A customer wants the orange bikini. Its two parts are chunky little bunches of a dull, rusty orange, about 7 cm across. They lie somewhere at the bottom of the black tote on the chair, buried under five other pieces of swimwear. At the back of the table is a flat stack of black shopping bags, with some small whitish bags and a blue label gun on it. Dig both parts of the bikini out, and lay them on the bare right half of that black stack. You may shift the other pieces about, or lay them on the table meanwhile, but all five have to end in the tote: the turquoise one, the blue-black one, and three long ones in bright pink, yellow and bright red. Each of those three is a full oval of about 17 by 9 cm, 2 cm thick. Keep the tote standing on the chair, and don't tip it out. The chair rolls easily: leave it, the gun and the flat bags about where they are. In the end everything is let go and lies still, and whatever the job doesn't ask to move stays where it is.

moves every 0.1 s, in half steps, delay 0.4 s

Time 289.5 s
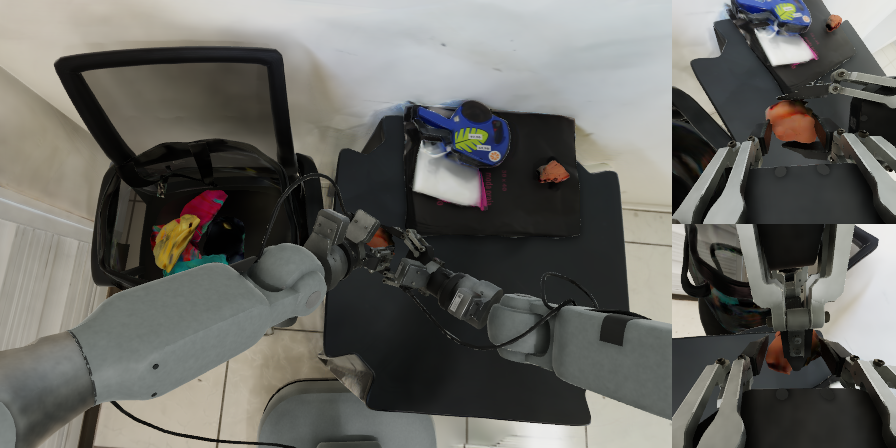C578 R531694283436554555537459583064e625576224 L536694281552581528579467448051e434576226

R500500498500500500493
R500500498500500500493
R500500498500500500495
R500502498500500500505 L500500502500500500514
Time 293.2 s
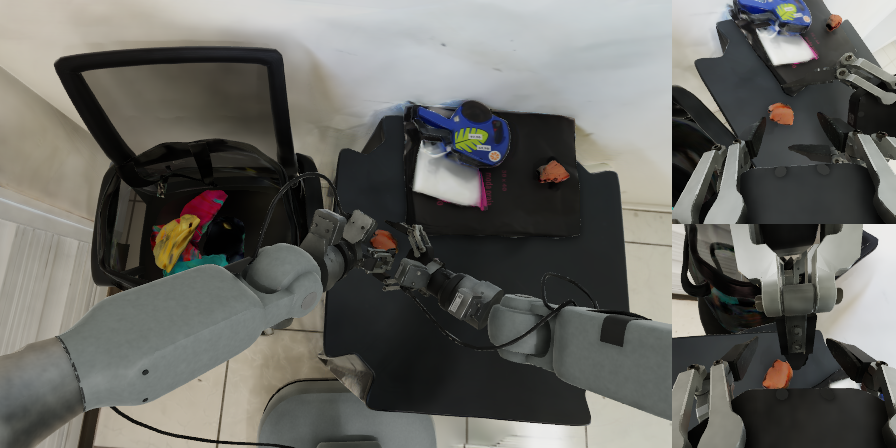C578 R531694283436554555537459583092e625576224 L534692281552581528579467449070e432575225

hold
L478468489500500498531
L458438478500498498531
L442422481502498500522
L438426479502500500507
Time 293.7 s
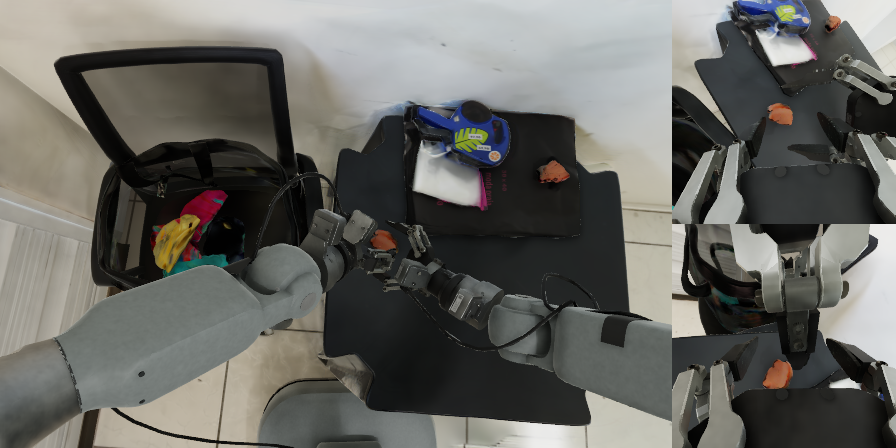C578 R531694283436554555537459583092e625576224 L534691281552581528579467448070e429575222

L429432485e429500412
L423438488e433508411
L428452493
L433460499
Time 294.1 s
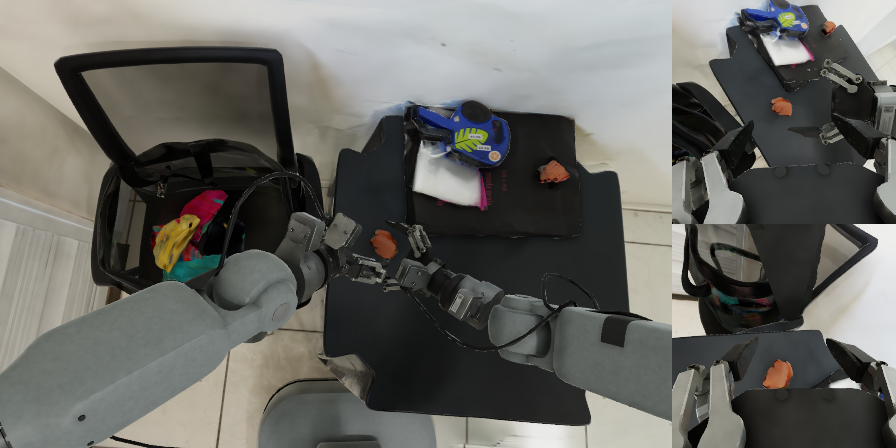C578 R531694283436554555537459583092e625576224 L524679276552581527579466449100e420572210

L443470499
L442470503e485490446
L440470504e493482444
L438472506
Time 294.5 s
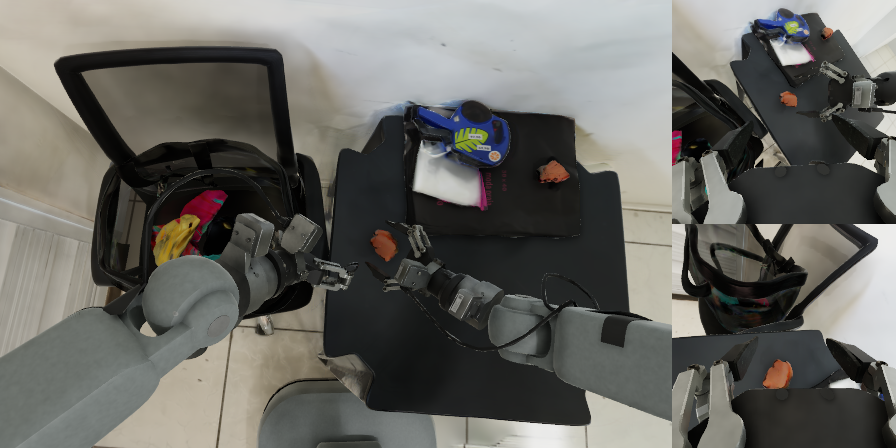C578 R531694283436554555537459583092e625576224 L509669273552581527579466449100e409573194

L464480504
L472484504e510476476
L472484500e516466475
L464486506
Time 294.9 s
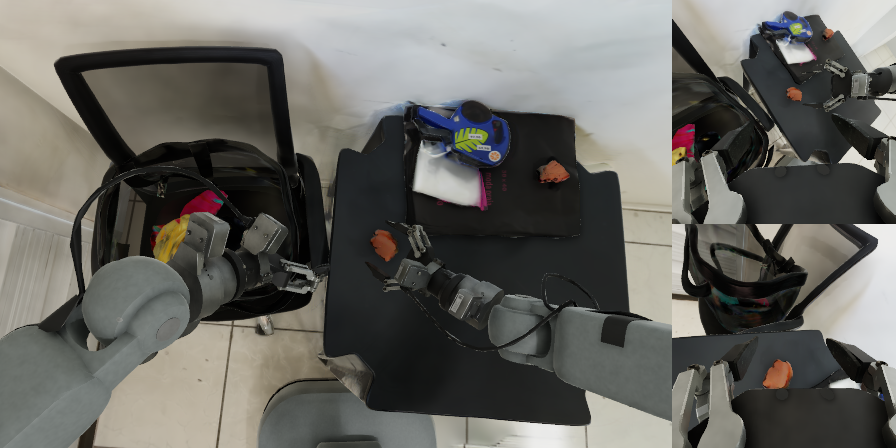C578 R531694283436554555537459583092e625576224 L498664273552581527579466449100e405573185

L472488504
L478490503e520468485
L482490503e532454487
L478492503
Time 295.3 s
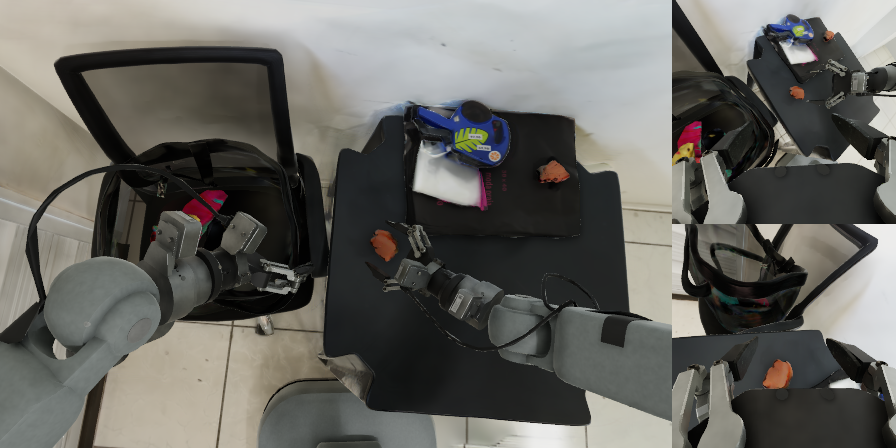C578 R531694283436554555537459583092e625576224 L493662272552581528579466449100e406570179

L482492503
L484492503e527466492
L486492504e540454496
L486498504
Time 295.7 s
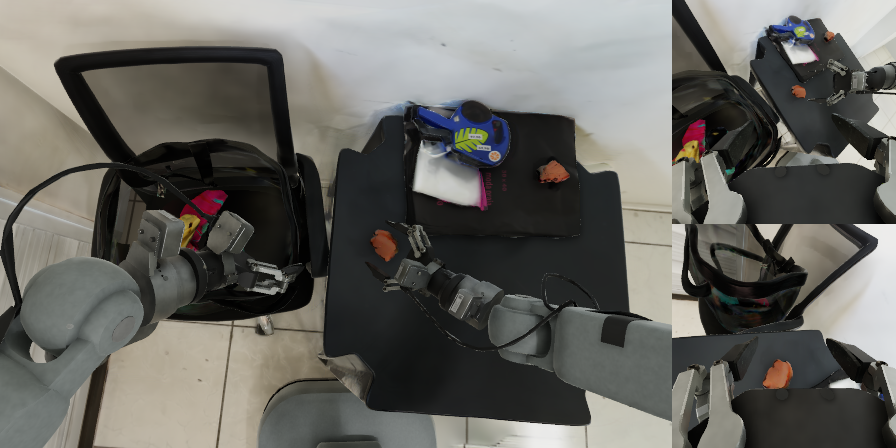C578 R531694283436554555537459583092e625576224 L489660272553580528579466449100e409565177

L492498503
L498498502
L498496502
hold
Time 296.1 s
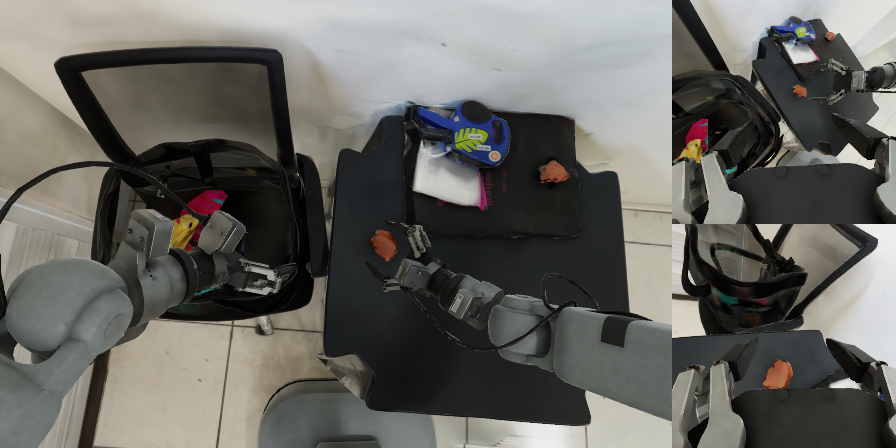C578 R531694283436554555537459583092e625576224 L487659272552580528579466449100e413560176

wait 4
R504504501498488490500
R509508503497478480500
R513504516498474476500
R513506516498474476500
R515506518498474476500
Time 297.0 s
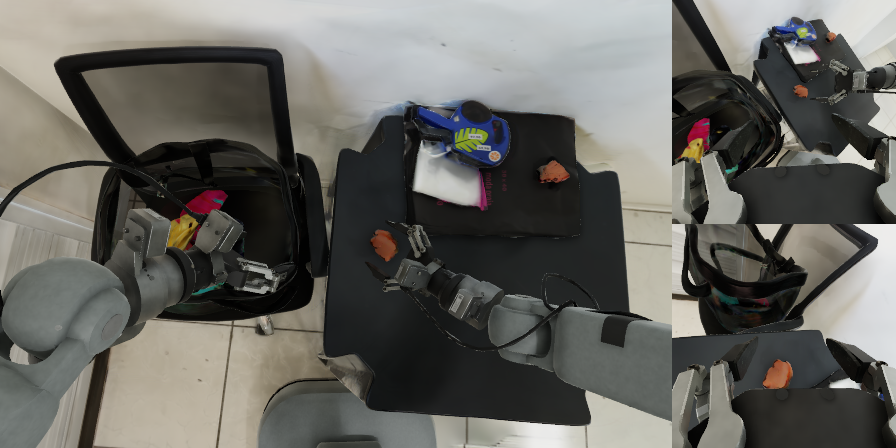C578 R531695281435556552533459585092e623574223 L487659272552580528579466449100e413560175

R515506516498474476500
R513504518498474476500
R513506516498474476500
R511506518499474478500
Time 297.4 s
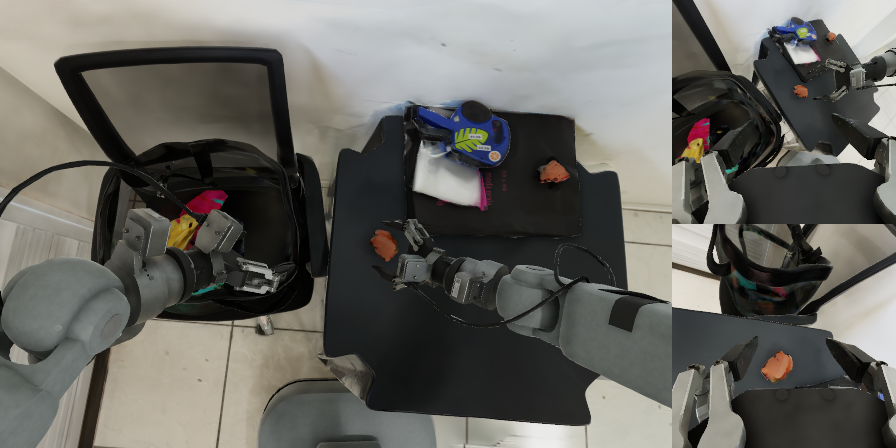C578 R533697281437569536508459591092e617569223 L487659273552580528579466449100e413560175

R509504517497474478500
R506506515496474476500e476504514
R506506515498474476500e480510517
R504506514497474480500
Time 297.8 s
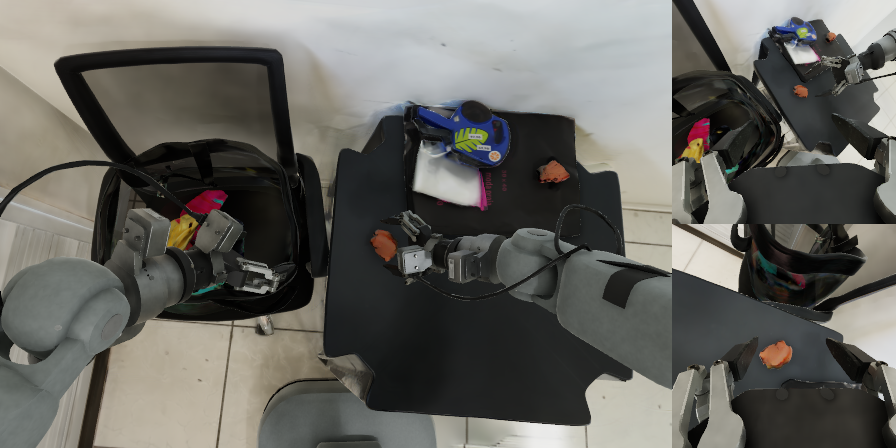C578 R536699282444580522483463591092e610565224 L487659273552580528579466449100e413560175

R504508514497474478500
R506510513497474478500
R504508512497472478500e484524525
R506508513496472476500e494532525
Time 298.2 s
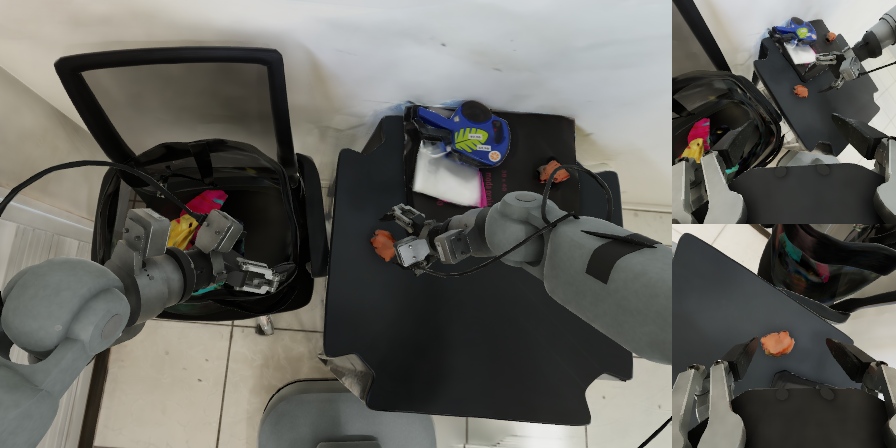C578 R539701283456589509460471587092e604566227 L487659273552580528579466449100e413560175

R498506514497474480500
R498508512497474480500
R501510508497474478500e476532526
R497518509498484486500e504540526
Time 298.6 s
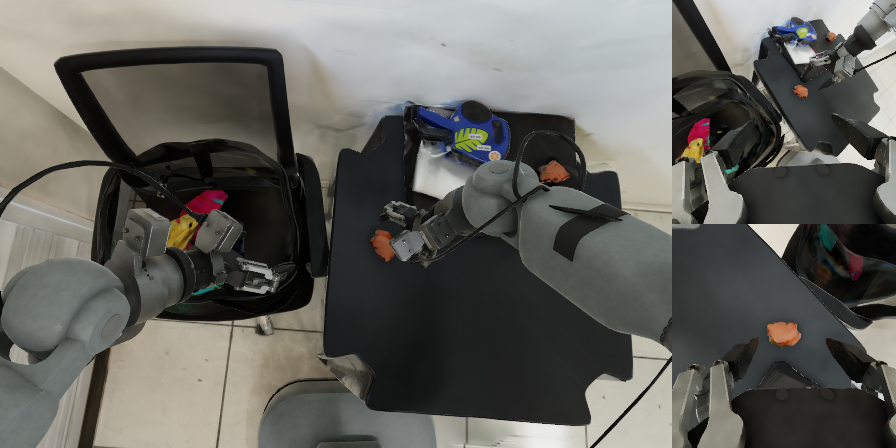C578 R542703284472596498439484577092e597569231 L487659273552580528579466449100e413560175

R486526504500494498500
R494532499500496498500
R494530499e517536518
R496528501498498498500e525542518
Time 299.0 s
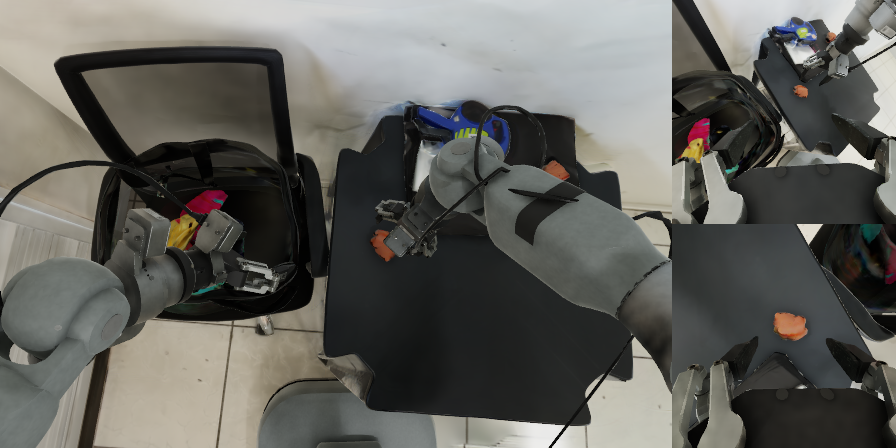C578 R543705285486599492425495566092e593574236 L487659273552580528579466449100e413560175

R491520497
R490516500
R494518501
R494520501e522532511
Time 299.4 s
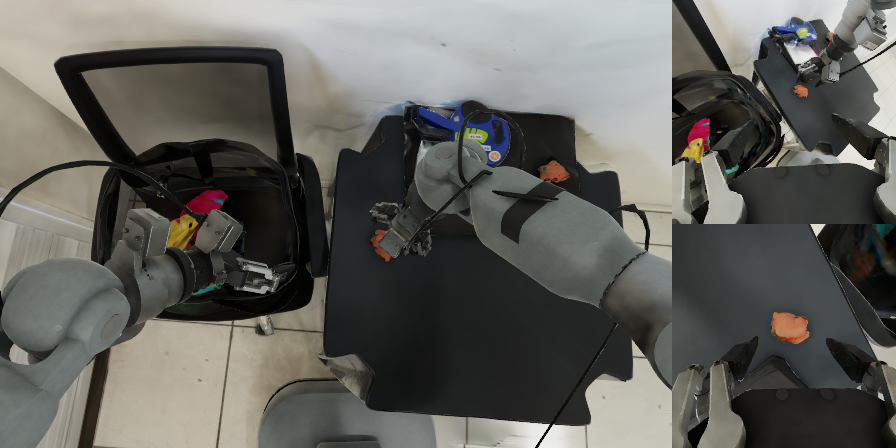C578 R543711285488599491424497564092e595579239 L487659273552580528579466449100e413560175

R494518499e528536510
R489516498
R492514499
R496512501
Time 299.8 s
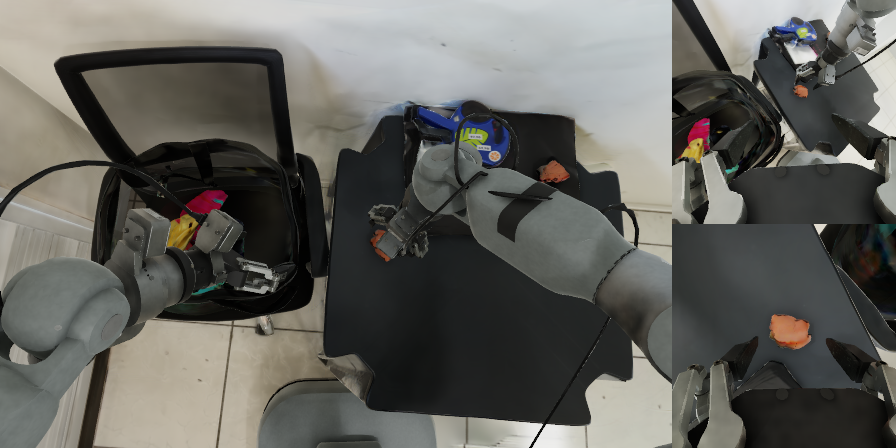C578 R543714285489599491423497564092e597584240 L487659273552580528579466449100e413560175

R496512501e515522506
R496512501e519526505
R491512497
R494510499
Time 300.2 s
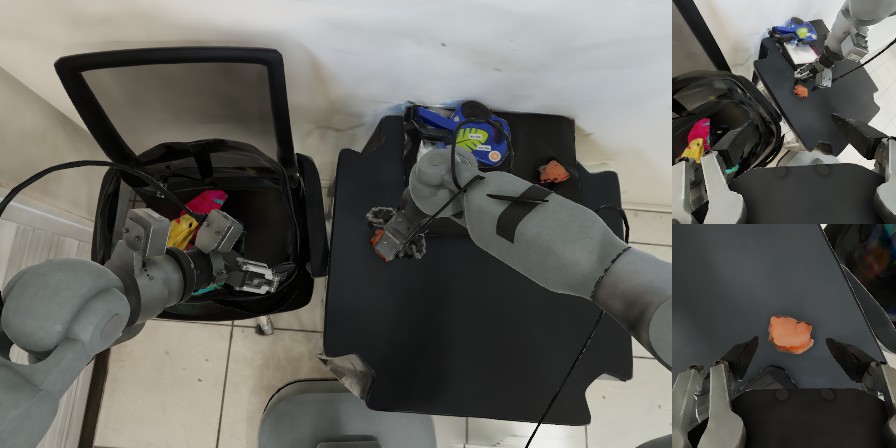C578 R542717284488599491424497564092e600588242 L487659273552580528579466449100e413560175

R496510501
R496510503
R496512503e513524504
R496512501e515526504
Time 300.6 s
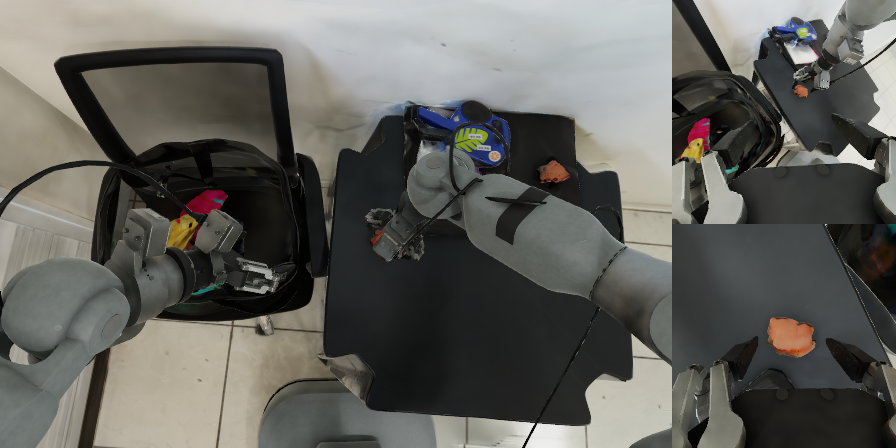C578 R541719284488599491423497564092e602591242 L487659273552580528579466449100e413560175

R491510497
R494510499
R496508501
R496504501
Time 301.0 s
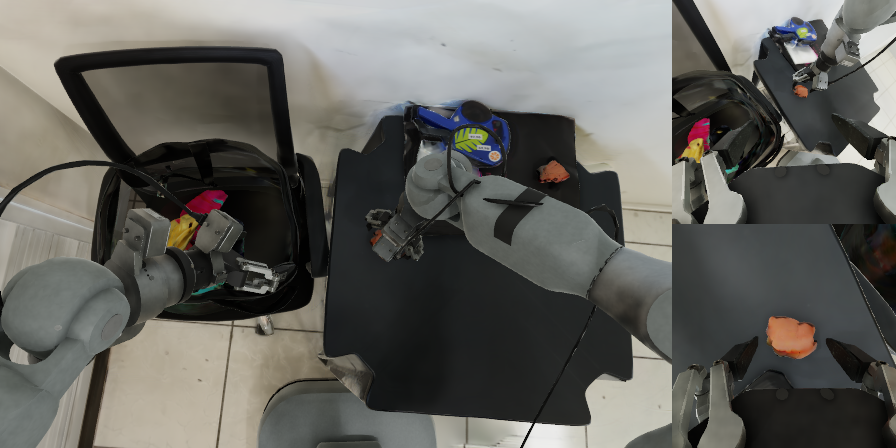C578 R541721284488599491423497564092e603593243 L487659273552580528579466449100e413560175

R496502503e506512501
R496502503e506510501
R496502501
hold
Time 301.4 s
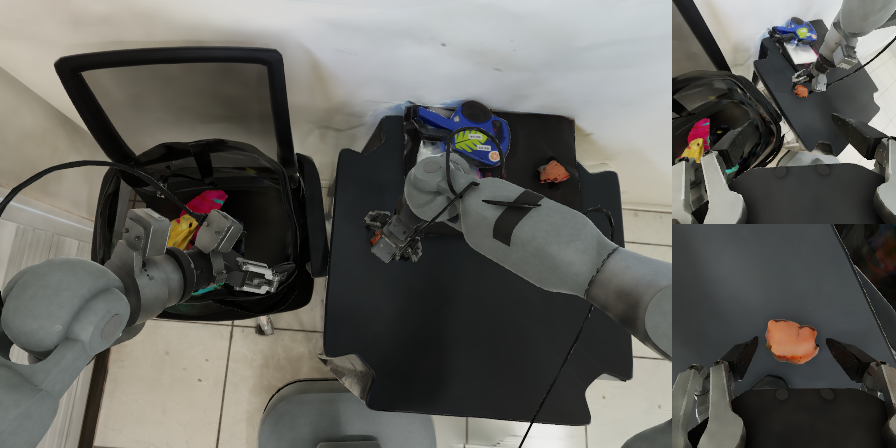C578 R541722284488599490424497564092e604595243 L487659273552580528579466449100e413560175

hold
hold
hold
hold
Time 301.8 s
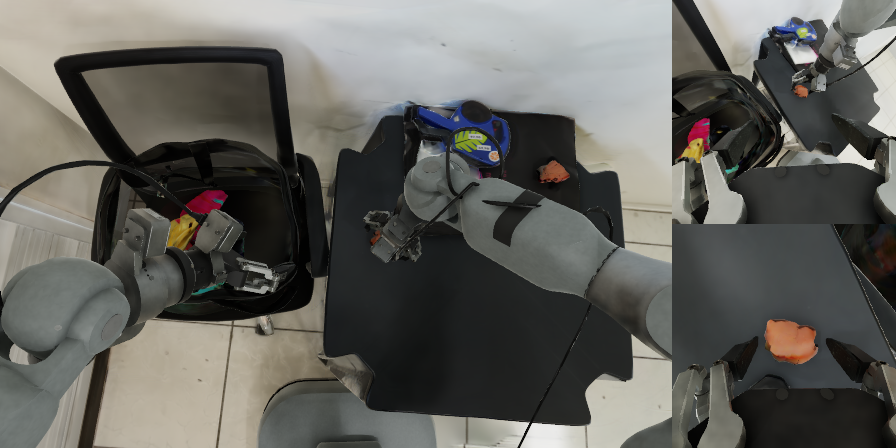C578 R541722284488599491424497564092e604596243 L487659273552580528579466449100e413560175

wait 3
R500502498502498500495
R497504494500498500495
R494504491500500500494
R497502494500500500494
R497500494500500500494e510512500
R500498498500500500494e510512500
R497500496498500500494
R499500496498500500494
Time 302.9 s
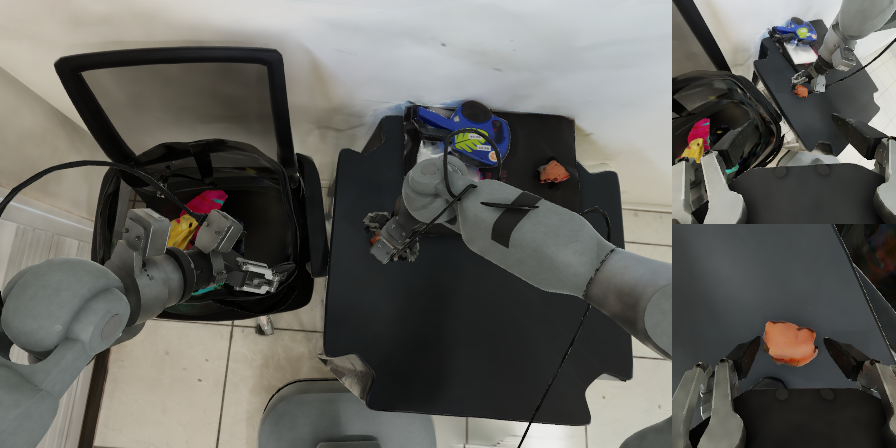C578 R540723284488599491423496564085e605597243 L487659273552580528579466449100e413560175

R500500500500500500494
R502500502500500500494
R502500500500500500494
R500500500500500500494
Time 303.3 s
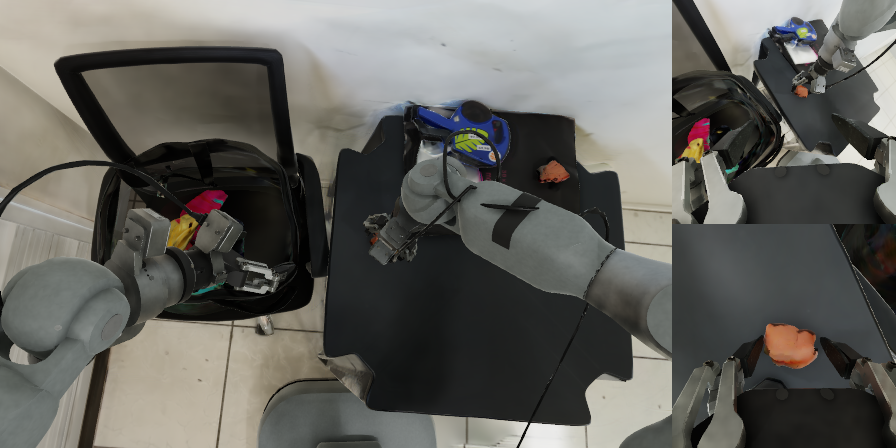C578 R540723283488599491423497564077e605598244 L487659273552580528579466449100e413560175

R500500500500500500494
R500500500500500500494
R500500500500500500494
R500500500500500500494
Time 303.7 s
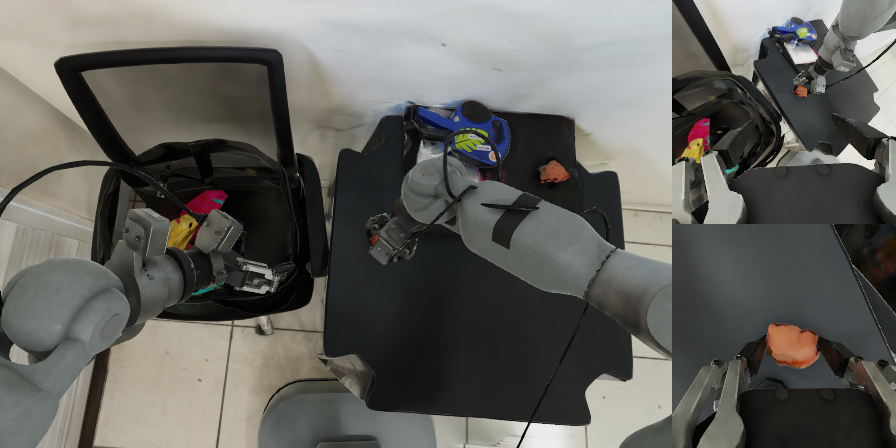C578 R540723283488599491423497564069e606598244 L487659273552580528579466449100e413560175

R500500500500500500494
R500500500500500500494
R500500500500500500494
R500500500500500500494
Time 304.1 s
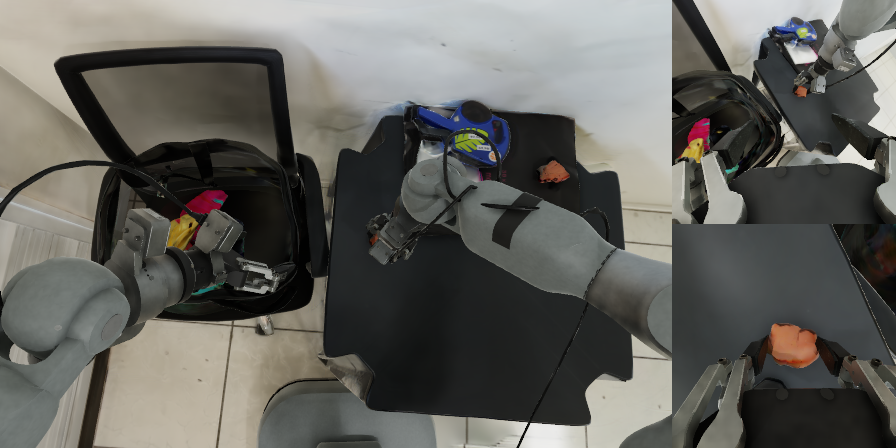C578 R540723283488599491423497564063e606598244 L487659273552580528579466449100e413560175

R500500500500500500494
R502500500500500500494
R502502500500500500494
R500502500500500500494
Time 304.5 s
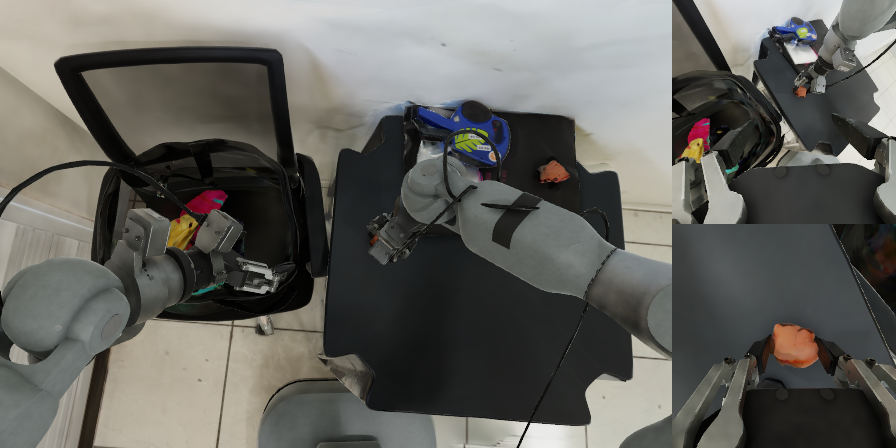C578 R540723283488599491423496564057e606598244 L487659273552580528579466449100e413560175

R500500498500500500494
R500500498500500500494
R500500498500500500495
R506492499500500500495
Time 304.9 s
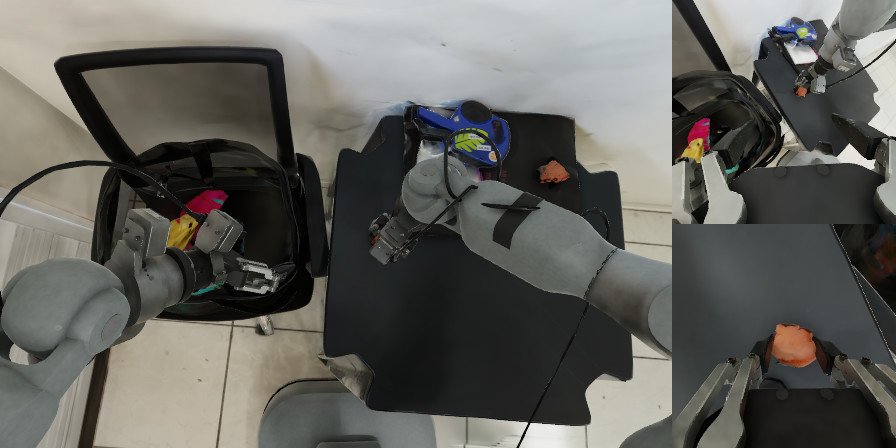C578 R540723283488599491423496564052e606598243 L487659273552580528579466449100e413560175

R514482500500502500507
R519474503
R517470505
R517470503
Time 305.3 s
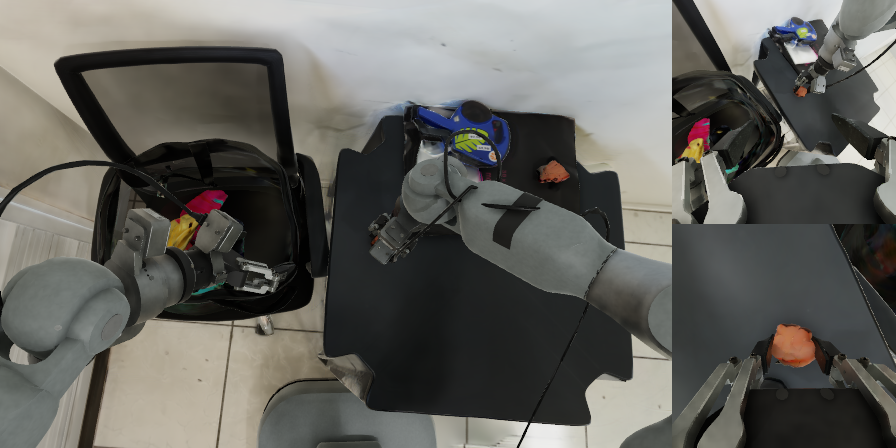C578 R540723283488599491423497564051e606597243 L487659273552580528579466449100e413560175

R517470503500502500500
R513476504
R517486505500504500500
R523492504500506500500
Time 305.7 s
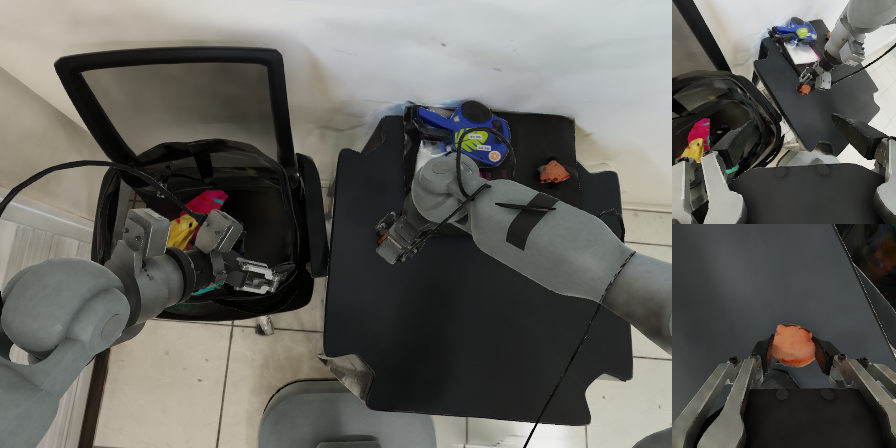C578 R544718283488599491424497565051e609595241 L487659273552580528579466449100e413560175

R529494505500506500500
R529494505500506502500e526502488
R529494505500506502500
R527494506500506500500
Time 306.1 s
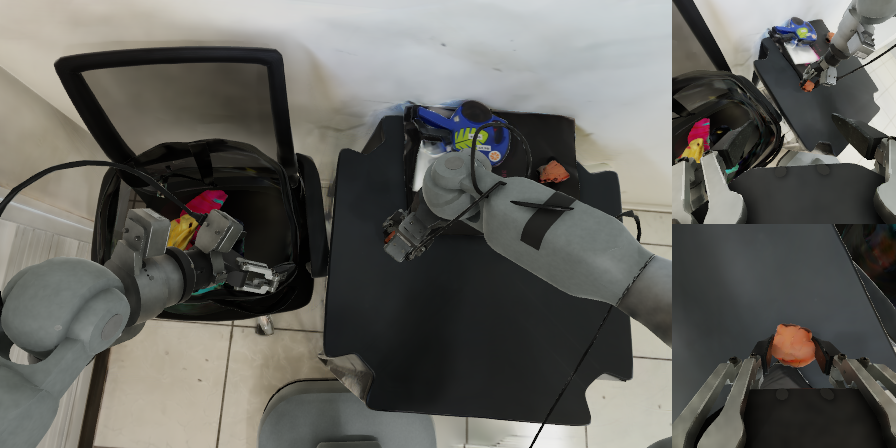C578 R548716284488599491425497567051e612594240 L487659273552580528579466449100e413560175

R525494504502504500500
R527494506502506500500
R527496506500506500500
R528496508500506500500
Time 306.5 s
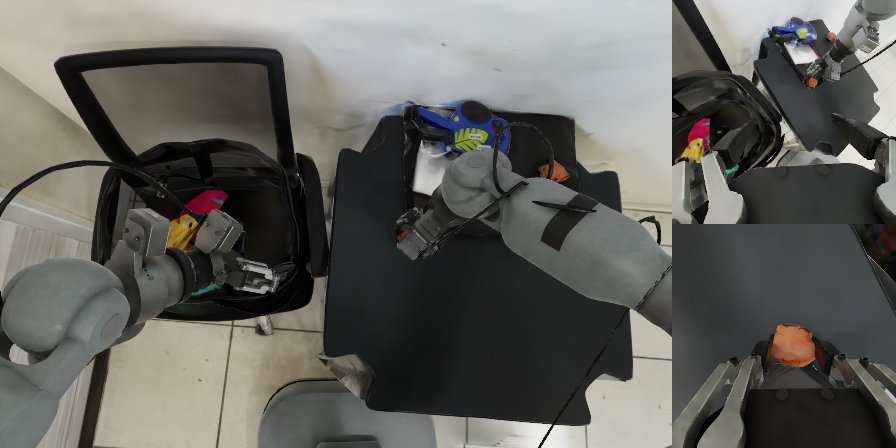C578 R554716284487599491428497570051e617594238 L487659273552580528579466449100e413560175

R530494507500506500500
R532494509502506500500
R530494509502506500500
R528494508500506500500
